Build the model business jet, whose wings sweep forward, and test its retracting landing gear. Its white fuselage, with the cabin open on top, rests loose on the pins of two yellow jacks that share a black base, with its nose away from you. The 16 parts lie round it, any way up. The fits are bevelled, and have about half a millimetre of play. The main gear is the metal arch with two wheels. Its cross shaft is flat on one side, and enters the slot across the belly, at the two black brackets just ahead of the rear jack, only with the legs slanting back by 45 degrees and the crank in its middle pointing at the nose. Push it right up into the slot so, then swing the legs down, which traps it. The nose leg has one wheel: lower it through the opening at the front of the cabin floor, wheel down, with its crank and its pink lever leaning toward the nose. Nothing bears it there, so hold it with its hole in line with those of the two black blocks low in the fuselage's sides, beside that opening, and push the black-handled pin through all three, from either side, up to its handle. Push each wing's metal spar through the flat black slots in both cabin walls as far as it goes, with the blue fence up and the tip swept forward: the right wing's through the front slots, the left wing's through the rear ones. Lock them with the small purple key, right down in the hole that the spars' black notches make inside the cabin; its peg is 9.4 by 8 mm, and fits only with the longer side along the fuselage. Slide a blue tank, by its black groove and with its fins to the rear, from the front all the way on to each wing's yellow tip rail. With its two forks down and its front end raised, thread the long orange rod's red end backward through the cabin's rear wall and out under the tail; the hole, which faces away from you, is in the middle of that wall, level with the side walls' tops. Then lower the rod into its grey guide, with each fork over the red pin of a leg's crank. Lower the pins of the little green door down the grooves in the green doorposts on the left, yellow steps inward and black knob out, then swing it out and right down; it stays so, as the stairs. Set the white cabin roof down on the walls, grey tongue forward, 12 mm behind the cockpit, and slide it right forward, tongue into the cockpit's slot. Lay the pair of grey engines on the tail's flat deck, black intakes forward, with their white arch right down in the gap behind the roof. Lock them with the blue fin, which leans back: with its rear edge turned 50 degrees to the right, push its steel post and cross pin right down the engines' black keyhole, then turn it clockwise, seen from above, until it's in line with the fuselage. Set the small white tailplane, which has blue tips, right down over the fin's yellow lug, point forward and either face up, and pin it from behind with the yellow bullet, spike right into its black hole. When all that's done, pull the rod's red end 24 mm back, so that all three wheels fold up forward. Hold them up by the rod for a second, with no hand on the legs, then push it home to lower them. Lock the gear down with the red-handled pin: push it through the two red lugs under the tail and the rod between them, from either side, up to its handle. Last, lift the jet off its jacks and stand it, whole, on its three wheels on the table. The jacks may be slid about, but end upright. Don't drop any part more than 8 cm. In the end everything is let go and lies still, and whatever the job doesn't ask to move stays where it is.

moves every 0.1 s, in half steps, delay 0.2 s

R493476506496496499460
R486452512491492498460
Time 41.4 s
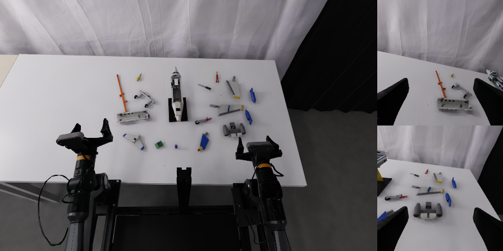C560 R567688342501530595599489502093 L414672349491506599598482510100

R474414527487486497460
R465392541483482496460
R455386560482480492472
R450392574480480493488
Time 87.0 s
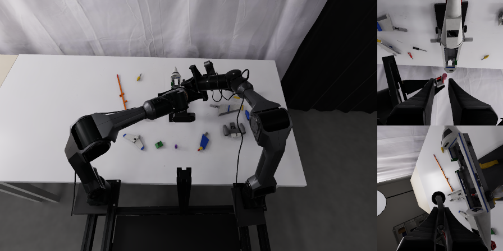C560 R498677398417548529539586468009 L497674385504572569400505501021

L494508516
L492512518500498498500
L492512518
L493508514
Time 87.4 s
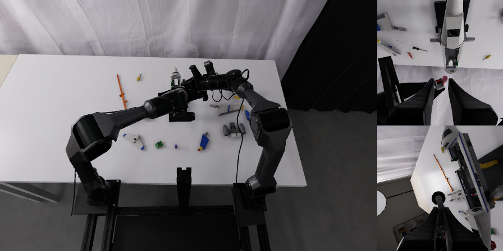C560 R498677398417548529539586468009 L497675387505572570400505502021

L494504508
L495502505
L493500504
L493500504
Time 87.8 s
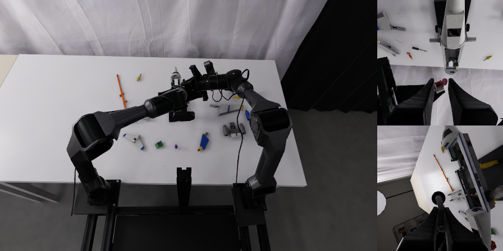C560 R498677398417548529539586468009 L497677388505572569400506502021

L493500504
L495500503
L497500503
hold
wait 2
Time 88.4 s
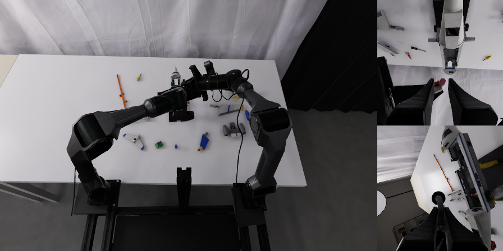C560 R498677398417548529539586468009 L496677388505572569400506501021

hold
L498498500501500498500
L498498500
L498496500
L498492500
L498492500
L498492500
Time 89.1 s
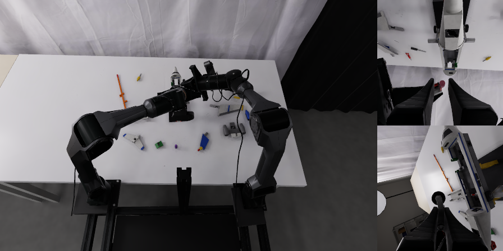C560 R498677398417548529539586468009 L496677388505572569400506501021

L498492500
L498494500
L498494500
L500496498
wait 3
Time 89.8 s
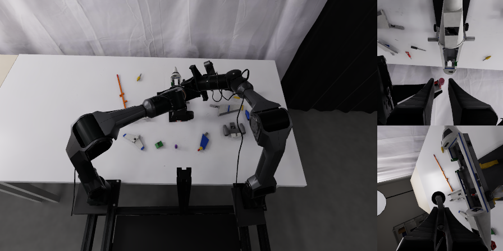C560 R498677398417548529539586468009 L496676388505571570400507501021

L502500500500500500479
L502500500500500500479
L502500500500500500491
L500500500500500500493
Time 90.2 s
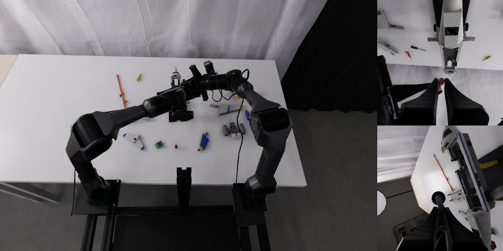C560 R498677398417548529539586468009 L496676388505571570400507501008

L500500500500500500493
L500500500500500500493
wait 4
R500500500500500500514
R500500500500500500510
R500500500500500500507
hold
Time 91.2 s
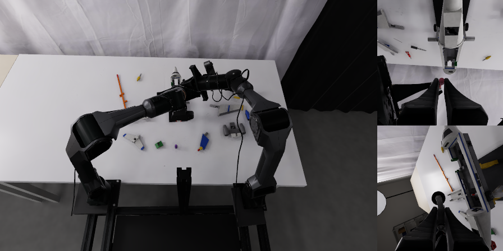C560 R498677398417548529539586468019 L496676388505571570400507501008

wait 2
R513494495
R523490492
R526486488
R522486489
R520488487
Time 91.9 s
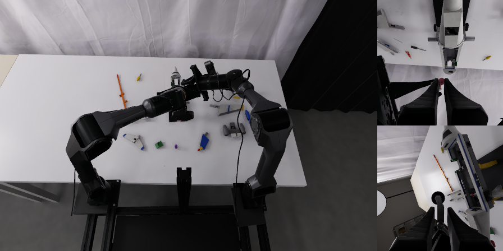C560 R500676398417548529539586468019 L496676388505571570400507501008

R520490487
R520490487
R520488487
R520488487
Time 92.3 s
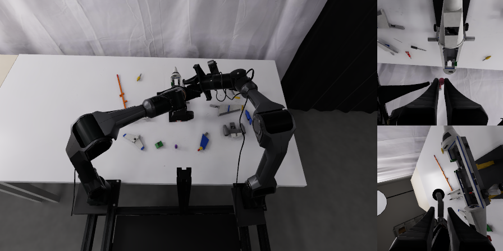C560 R502675398417548529539586468019 L496676388505571570400507501008

R520488487
R514492488
R510494489
R506496490
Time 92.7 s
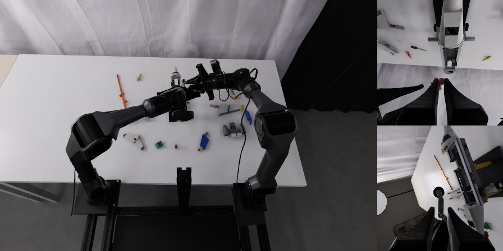C560 R504673397417548529539586468019 L496676388505571570400507501008

R506498492
R504498493
R504498493
R504498493
R503498495
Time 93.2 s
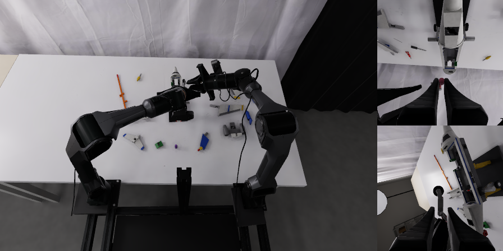C560 R505673396417548529539586468019 L496676388505571570400507501008

hold
hold
hold
R509514512511492493500
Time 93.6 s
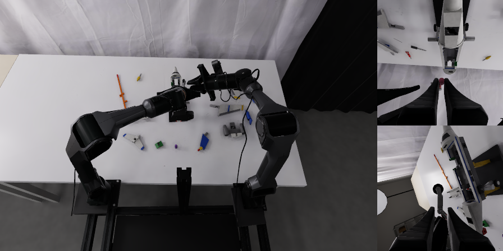C560 R505673396417548528539586468019 L496676388505571570400507501008

R518528524521484487500
R527540537530476480500
R529550544533474476500
R532554546535472475500
R529554544535470475500
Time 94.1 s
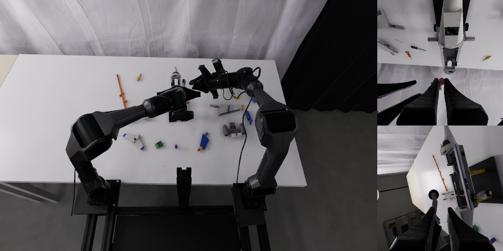C560 R509677400419552527549586484019 L496676388505571570400507501008

R531554544535470475500
R531552544535470475500
R531552544535472475505
R531552544535472475505
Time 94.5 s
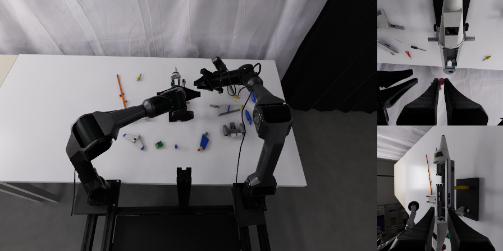C560 R514685406422558524561579508019 L496676388505571570400507501008

R531554544535472475500
R532554546535470473500
R532554546535470473500
R532554546535470475500
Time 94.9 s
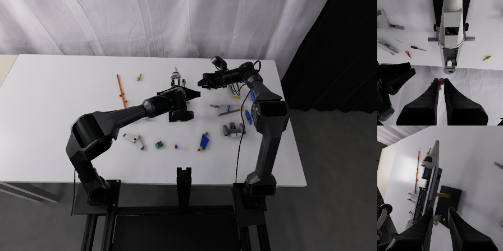C560 R520694414427564524568564535023 L496676388505571570400507501008

R531554544535472475500
R531554544535472475500
R532554548535472475500
R533554552537474475500
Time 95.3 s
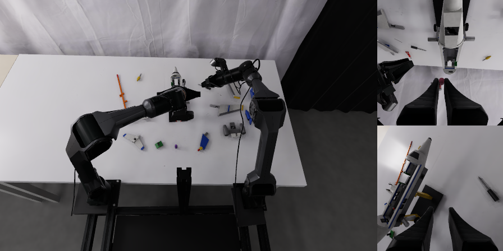C560 R525702420432569524567547557023 L496676388505571570400507501008

R535554551537474475500
R535552551537474475500
R526538539526482481500
R523534536525486484500
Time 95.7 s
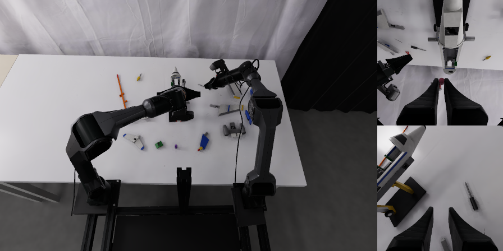C560 R529708425436572525562530573023 L496676388505571570400507501008

R521532536523486484500
R521532538523486486500
R518528531518490489500
R516524525516492490500
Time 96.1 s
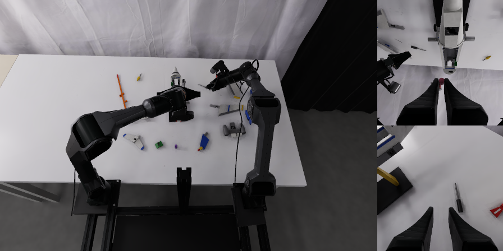C560 R532713429439574527556516581023 L496676388505571570400507501008

R514522523514494490500
R512520526514494490500
R512522526514496490500
R514520523514496490500
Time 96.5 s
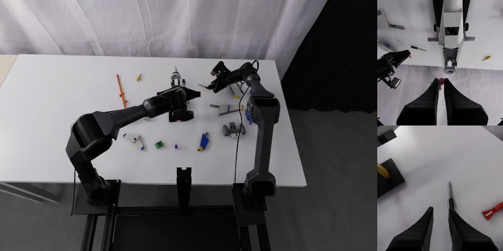C560 R534715431440575529552509585023 L496676388505571570400507501008

R514520523513496493500
R511518520511496493500
R508514517507498496500
R506510515505500497500
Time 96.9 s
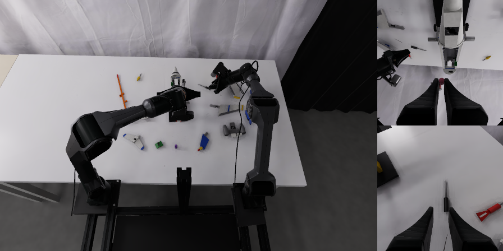C560 R536717433442575530549503587023 L496676388505571570400507501008

R503508514
R503508512
R503510512
R502508510
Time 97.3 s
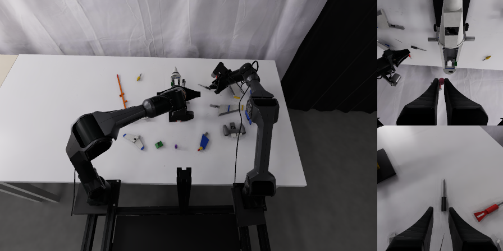C560 R536718434442575531548501588023 L496676388505571570400507501008

R501504506
hold
hold
hold
